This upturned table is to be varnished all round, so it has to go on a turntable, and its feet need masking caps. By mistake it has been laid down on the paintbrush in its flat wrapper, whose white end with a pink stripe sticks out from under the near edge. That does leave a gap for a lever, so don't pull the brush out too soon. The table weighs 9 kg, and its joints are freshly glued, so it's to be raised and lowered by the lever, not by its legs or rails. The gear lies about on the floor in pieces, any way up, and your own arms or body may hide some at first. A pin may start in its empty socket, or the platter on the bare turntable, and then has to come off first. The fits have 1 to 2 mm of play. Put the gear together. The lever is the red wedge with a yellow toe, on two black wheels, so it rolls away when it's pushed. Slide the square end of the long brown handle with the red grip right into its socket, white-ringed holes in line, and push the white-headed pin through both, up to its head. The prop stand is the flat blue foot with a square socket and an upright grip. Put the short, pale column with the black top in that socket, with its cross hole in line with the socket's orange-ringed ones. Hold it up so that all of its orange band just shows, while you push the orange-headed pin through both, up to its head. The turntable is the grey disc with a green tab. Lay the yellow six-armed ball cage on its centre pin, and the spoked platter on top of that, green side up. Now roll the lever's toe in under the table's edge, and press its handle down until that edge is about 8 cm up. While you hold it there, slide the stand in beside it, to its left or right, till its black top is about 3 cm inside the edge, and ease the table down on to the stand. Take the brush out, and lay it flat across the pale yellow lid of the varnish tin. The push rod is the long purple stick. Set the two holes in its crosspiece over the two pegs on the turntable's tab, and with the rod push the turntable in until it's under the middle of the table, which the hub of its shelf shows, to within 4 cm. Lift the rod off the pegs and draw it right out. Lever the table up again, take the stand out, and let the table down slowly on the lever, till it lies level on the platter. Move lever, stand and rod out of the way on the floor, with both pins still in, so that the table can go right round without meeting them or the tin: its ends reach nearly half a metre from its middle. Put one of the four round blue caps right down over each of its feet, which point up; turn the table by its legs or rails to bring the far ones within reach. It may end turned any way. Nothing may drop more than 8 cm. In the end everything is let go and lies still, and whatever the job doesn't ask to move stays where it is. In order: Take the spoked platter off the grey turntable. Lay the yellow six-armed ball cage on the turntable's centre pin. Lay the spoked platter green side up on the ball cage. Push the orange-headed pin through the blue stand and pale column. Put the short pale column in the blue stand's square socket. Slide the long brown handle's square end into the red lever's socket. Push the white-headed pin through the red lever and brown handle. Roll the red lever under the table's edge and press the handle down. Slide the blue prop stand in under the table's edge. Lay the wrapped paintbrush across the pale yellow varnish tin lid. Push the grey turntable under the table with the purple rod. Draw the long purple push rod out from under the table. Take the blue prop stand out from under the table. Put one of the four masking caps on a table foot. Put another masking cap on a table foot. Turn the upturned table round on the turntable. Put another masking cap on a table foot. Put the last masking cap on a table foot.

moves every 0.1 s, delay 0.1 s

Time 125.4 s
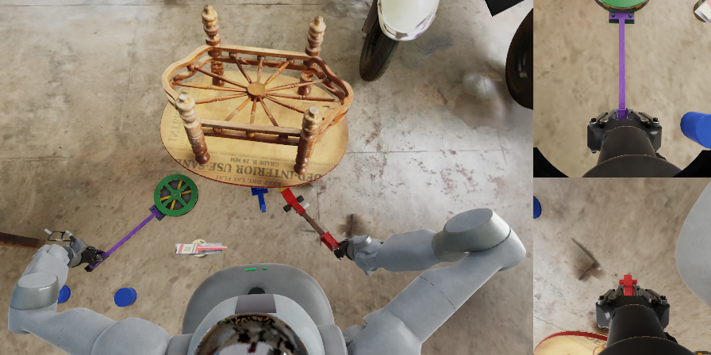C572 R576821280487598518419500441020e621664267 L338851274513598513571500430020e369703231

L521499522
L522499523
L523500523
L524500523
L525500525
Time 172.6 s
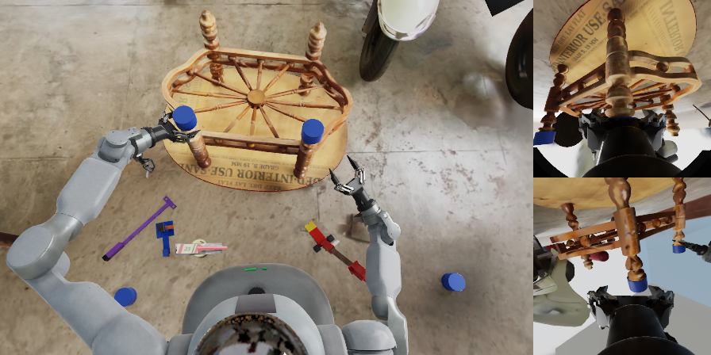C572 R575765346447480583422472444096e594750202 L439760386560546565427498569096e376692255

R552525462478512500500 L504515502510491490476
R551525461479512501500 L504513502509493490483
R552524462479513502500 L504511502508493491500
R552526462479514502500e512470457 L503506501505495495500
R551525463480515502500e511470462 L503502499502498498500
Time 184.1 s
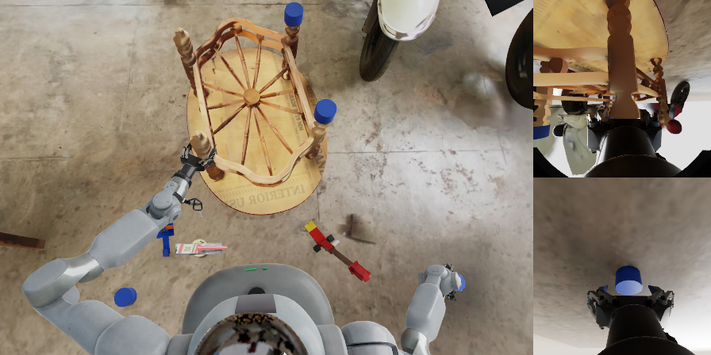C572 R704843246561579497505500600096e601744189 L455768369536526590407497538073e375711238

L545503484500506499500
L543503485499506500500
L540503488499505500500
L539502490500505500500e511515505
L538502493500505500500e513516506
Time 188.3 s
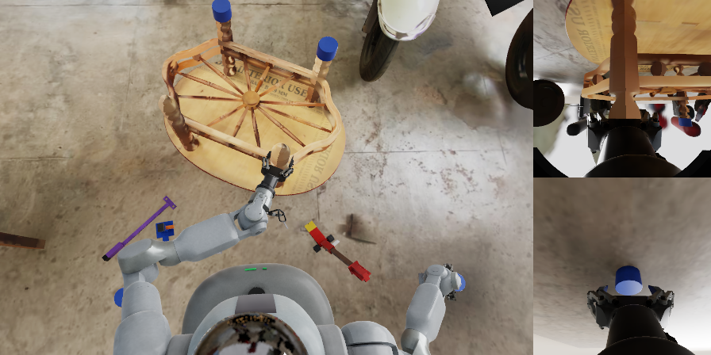C572 R704843246561579497505500600096e602744189 L523769362536525590407499537073e414738255

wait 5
R502499500500500508500 L501501499499500500522
R504497500501500515500 L501501499499500500522
R510492500501501509500 L491494478500500500516
R508493500 L482487458
L476490446498499499500
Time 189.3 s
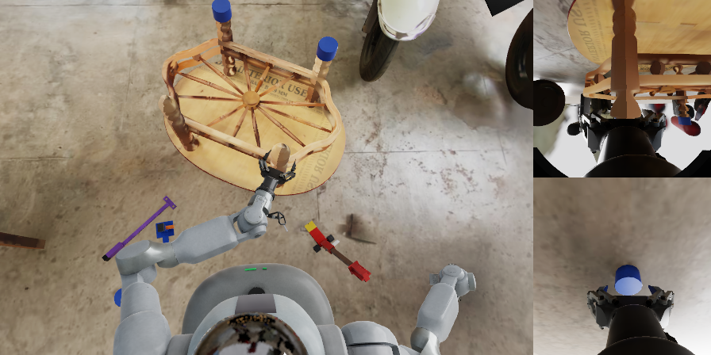C572 R705842247550586498504500600096e605742191 L520767354536526590407499537094e410738252

L476491446496498497500
L465504451489493493500
L457517456483489489500
L450522460481486488500
L448523462480485488500
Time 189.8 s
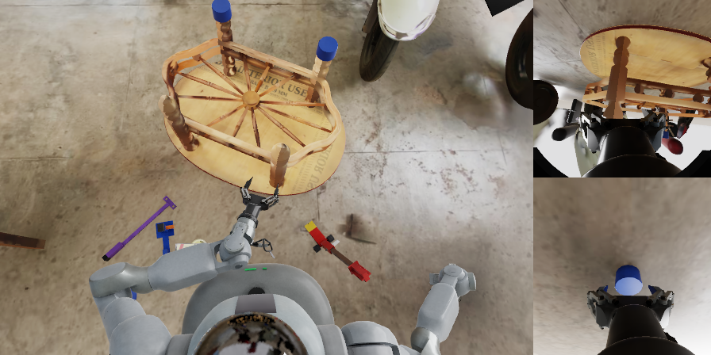C572 R705842246550587498505500600096e606742191 L501772331527542587404517522094e395737235

L448524462481484488500e477493458
L448523462482483489500e478491458
L447526460482481489500
L447524463483480490500
L447525462484480491500
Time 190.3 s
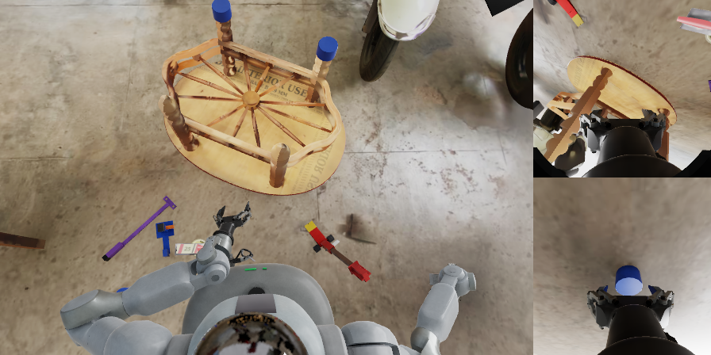C572 R705842246550587498505500600096e605742191 L475786311512566574409538482094e384731217

L447524462485479492500
L446525461484478493500
L447525462485478494500
L446525463486477495500
L446526462486477496500
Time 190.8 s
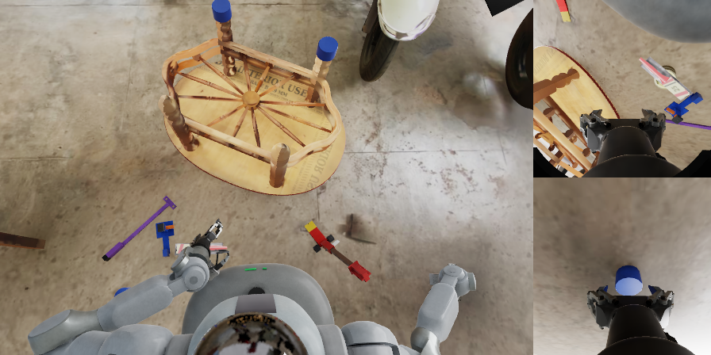C572 R705842246550587498505500600096e605742191 L449800292497584554430537439094e375721205

L445525463487476497500e493484472
L445526463488475498500e497488469
L445527461489474499500
L444527461489474501500
L443526462489474502500e505498473
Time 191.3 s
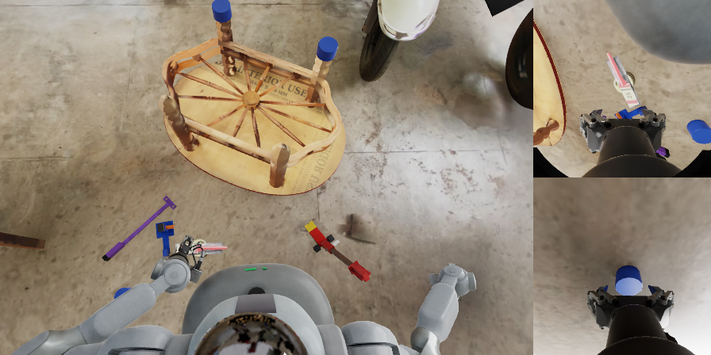C572 R705842246550587498505500600096e605742191 L423813272482594530467523409094e373714193

L444526462490474503500e511505468
L445527459490473503500
L445527459490473504500
L443527461491473506500e523519472
L445527459492473507500e534529468
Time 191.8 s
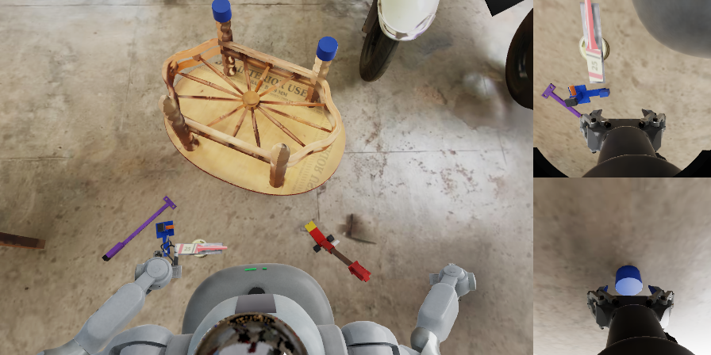C572 R705842246550587498505500600096e605742191 L396826254468595502510506401094e379718182

L446528457492473508500
L445527458492473510500
L445526459493473510500e543536489
L447527459493473510500e543536497
L466516474496483506500
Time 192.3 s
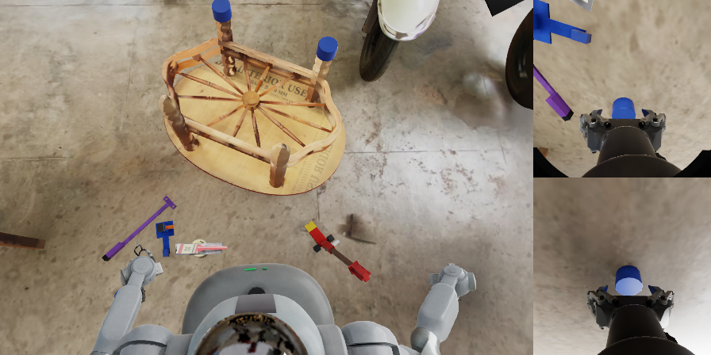C572 R705842246550587498505500600096e605742191 L369840234459587474553500415094e395732173

L488505490498494502500
L498499500
L498499500
L498499500
L498499500
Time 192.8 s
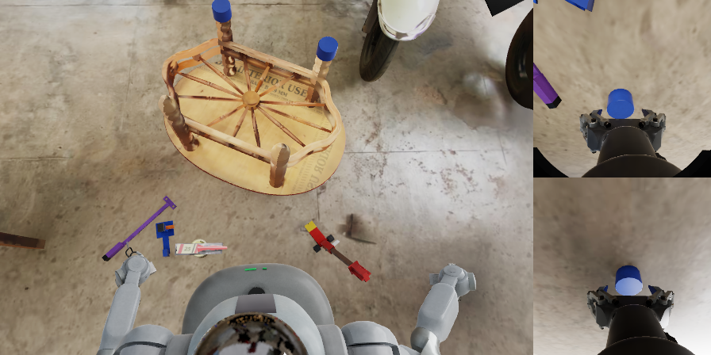C572 R705842246550587498505500600096e606742193 L367841232459586470558499418094e401737173

L498499500
L498499500
L498499500
L498499500
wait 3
R508513502 L494514497
R515526503 L488528493
R515525498 L490528490e525517500
R512519494 L493521490e528517499
R509512495 L497513496
R507507497 L496508498
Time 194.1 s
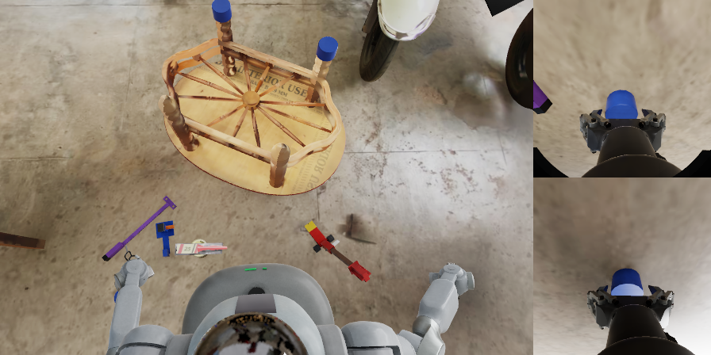C572 R710853248549587499505499600096e608742201 L362851228459586470558499418094e408742174

R505502497499499499469 L498504500501500500471e517509500
R504500498499499499469 L500503500501500499471e522511499
R503499499500500500476 L503502500501499499479
R502499499500500500490 L501501501501499500491
R502499499499500500490 L502501501500500500491
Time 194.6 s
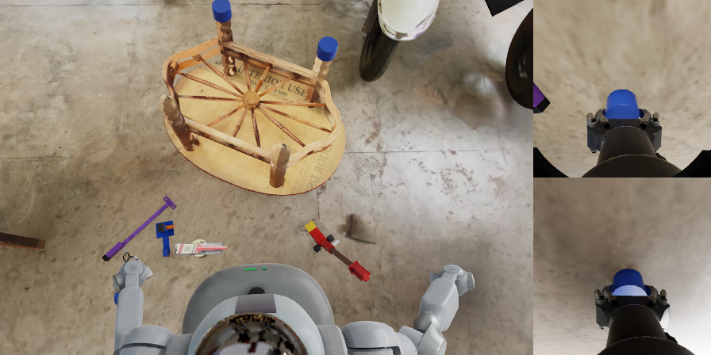C572 R710854247549587498505499600075e609741203 L361852228459586471558500419075e413745174

R502499499499500499490 L502501501500500500491
R502499499
hold
hold
hold
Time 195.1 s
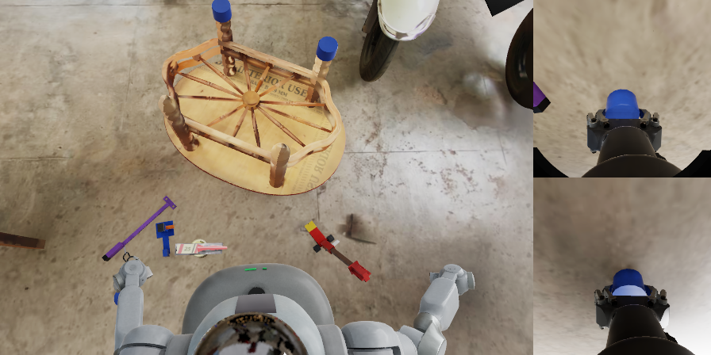C572 R711853247550587498505500600075e609741201 L361852228458586471558500419075e413744172

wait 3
R499481501501499500490 L501481502
R498461503 L501462504501502499490
R487453522504497502490 L500451522505511500490
R476454541508494504490 L503452538509518501490e500487478
R466458550510492506490 L512454550511523500490e501488480
R463460550509491506490 L514455554512524500490
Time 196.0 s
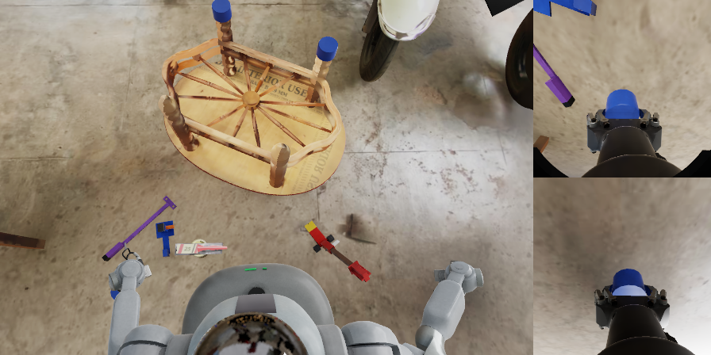C572 R702835257544589506498494600075e608740191 L365833240456589487540507408075e410739166

R461460552510491506490e503493485 L515456556512525501490
R460461550510491506490e507490486 L518457556512524501490
R460460547508489505490 L523460555511523501490
R458460550509488505490 L526461555511523501490e475483501
R457460548509489505490e511488494 L529463554510522501490e474485505
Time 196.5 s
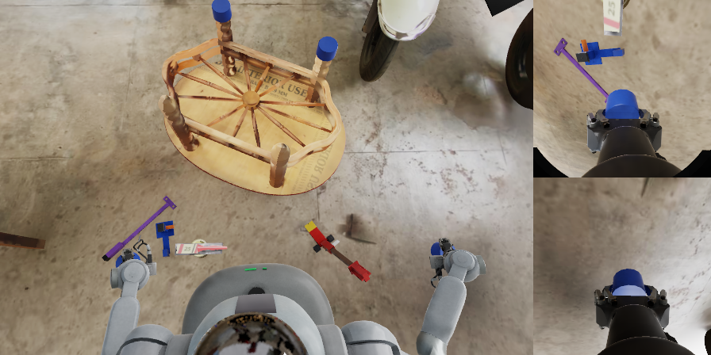C572 R681817281531591527483478596075e609737185 L376813268457587524500526404075e404732162

R455462545509489506490e516483493 L530463553509521501490
R455461543508487504490 L534465554510521501490
R454461543508486504490 L534464555510520502490
R450463542508486505490e518482501 L536465552509520502490
R450463542508486505490e524476502 L537463552510521502490
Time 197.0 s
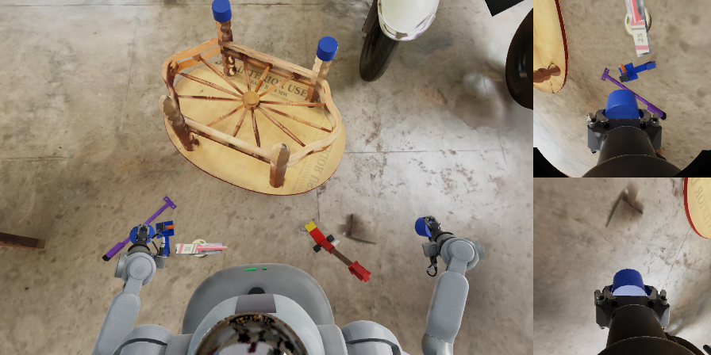C572 R657799303514588545468461586075e614732185 L393796294469581550466540415075e394729168

R450463538507484503490 L538463549510521502490
R448464538507484502490 L540464547509521502490
R446465537507484502490e521478511 L541463547509522503490e478494529
R444464537507483502490e526471514 L543463545509522503490e478494532
R445465532506483500490 L544464543508522504490
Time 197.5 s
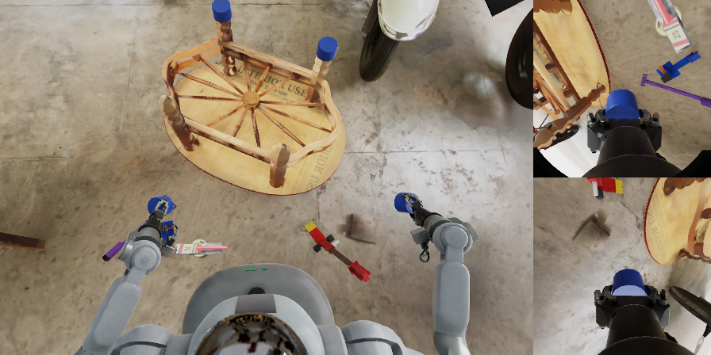C572 R632782321496582557448450569075e623723189 L413778317490570571437550441075e386728182

R443465533506483500490 L545464542508522504490
R441466532505483500490e523471528 L544463542508522504490
R442466531505483498490e527463533 L543464541508523505490
R443468529504483495490 L542463541507525506490
R441468528503483495490 L539463540507526507490
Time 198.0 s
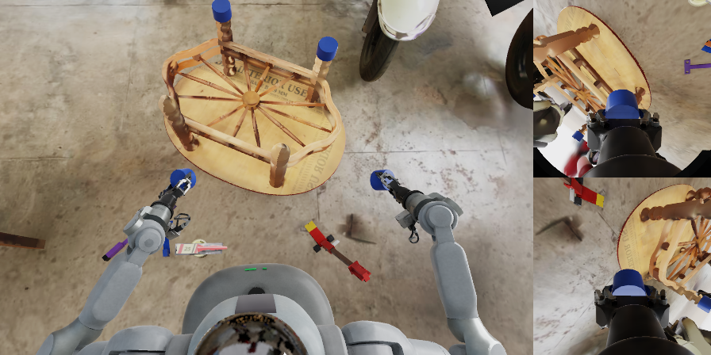C572 R604765338481577561431446547075e632712203 L438760338517560578416550480075e379725202

R439470525502483494490e509481547 L536460541506529509490
R439471524502483493490e501493549 L534460540505532512490
R438474521501484492490 L519460543504531515490e486465566
R435475520501485492490 L507464543502530517490e477432569
R429475519501485491490 L488476537500520515490
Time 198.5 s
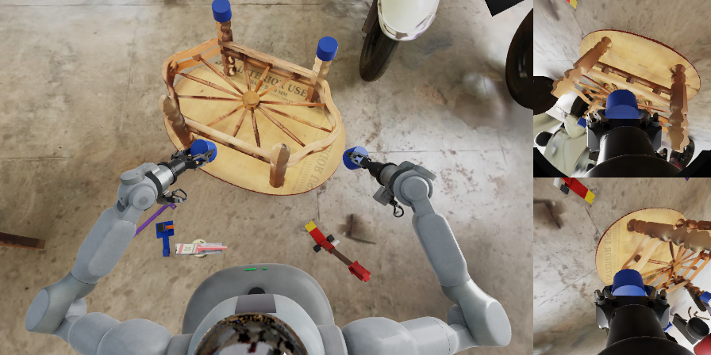C572 R575750351476579557414456525075e631710229 L456740357546561565411531534075e375712230

R428474517501486490490e473507565 L476488530498512513490e484424538
R425476512501487489490e470497567 L473495525497508512490e492432530
R428479507500488486490 L474494525497508511490
R424483500498490485490 L463493535496508512490
R422483496499492484490e461457571 L451493546495506515490
